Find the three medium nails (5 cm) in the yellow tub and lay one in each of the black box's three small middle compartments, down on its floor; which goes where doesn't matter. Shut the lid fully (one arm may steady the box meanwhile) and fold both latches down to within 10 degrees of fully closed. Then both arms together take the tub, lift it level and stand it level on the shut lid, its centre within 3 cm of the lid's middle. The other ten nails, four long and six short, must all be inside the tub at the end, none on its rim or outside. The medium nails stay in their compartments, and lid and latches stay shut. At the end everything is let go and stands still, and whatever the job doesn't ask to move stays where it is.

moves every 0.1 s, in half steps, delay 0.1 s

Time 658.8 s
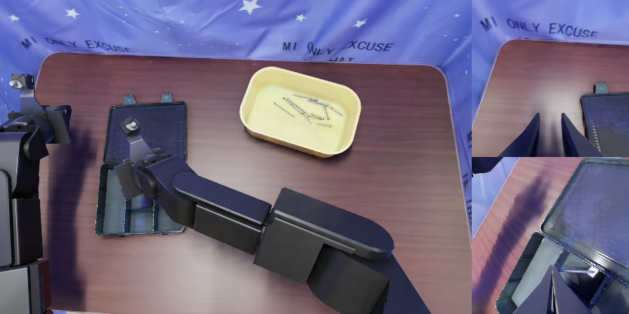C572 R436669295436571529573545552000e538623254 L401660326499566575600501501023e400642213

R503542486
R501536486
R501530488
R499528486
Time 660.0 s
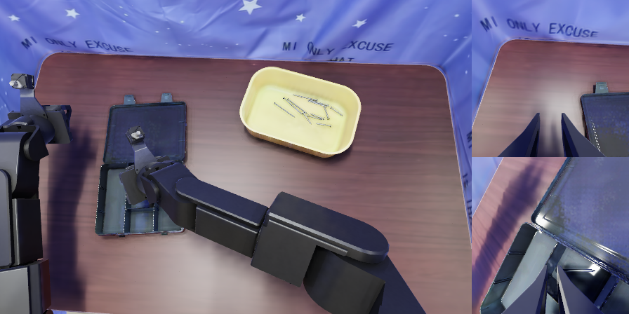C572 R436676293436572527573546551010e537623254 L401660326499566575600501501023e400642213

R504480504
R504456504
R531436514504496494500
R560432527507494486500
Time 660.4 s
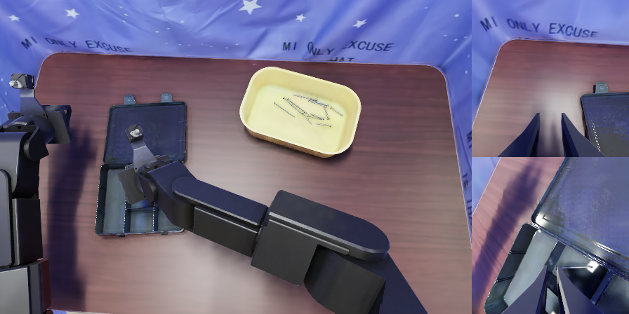C572 R437670292438575525574544551010e539621256 L401660326499566575600501501023e400642213

R584450539509496481500
R580464531507496484500
R561472517505496486500
R541482510503496490500e529468518
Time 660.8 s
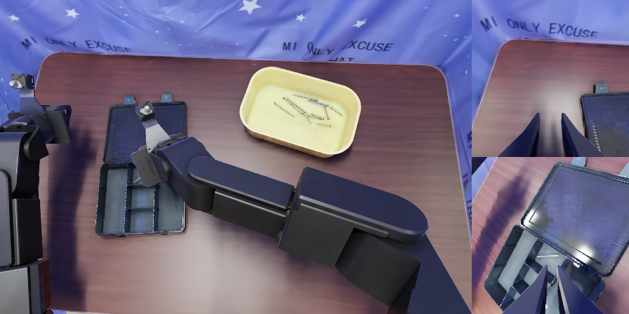C572 R451661299447581527578533553010e547613261 L401660326499566575600501501023e400642213

R535484512504498492490e525470517
R539486512501498490490
R541488512502498492500
R537490512504500492500
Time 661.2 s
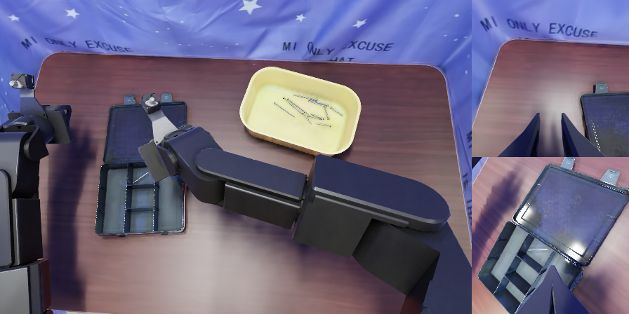C572 R456658301451583527578528555000e551608264 L401660326499566575600501501023e400642213

R531494508502500494500
R522494505502498496500
R524496507502500496500
R527496508502500494500
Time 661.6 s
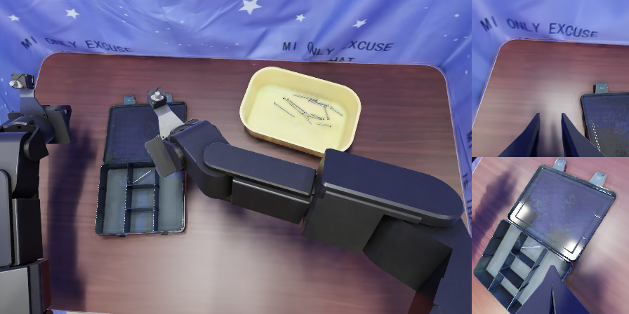C572 R459656302453584527579526556000e553606265 L401660326499566575600501501023e400642213

R526496506502500494500
R525494509
R518498505
R514502503
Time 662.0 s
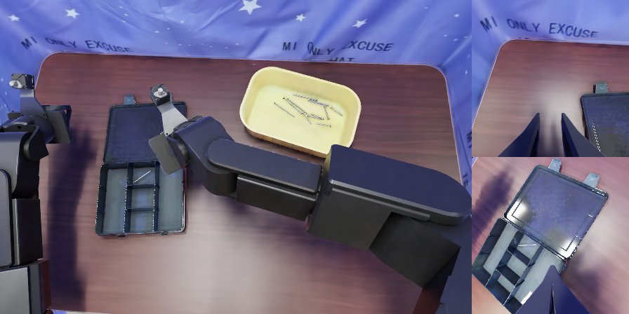C572 R462655303455585527579524556000e555604266 L401660326499566575600501501023e400642213

R512502503
R512502503
R512502503
R510502501
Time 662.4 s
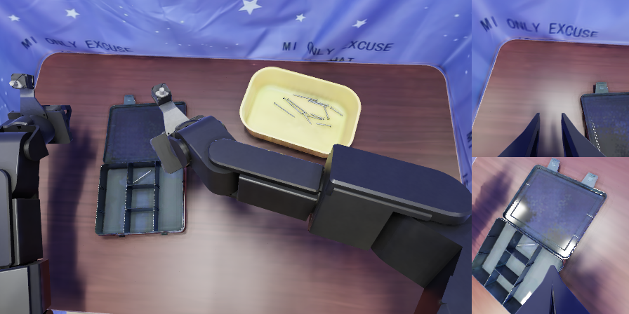C572 R463655303455585528579524556000e555604266 L401660326499566575600501501023e400642213

R504500500
hold
hold
R504500506502498498500e502498500
R513500521506498498500e506502498
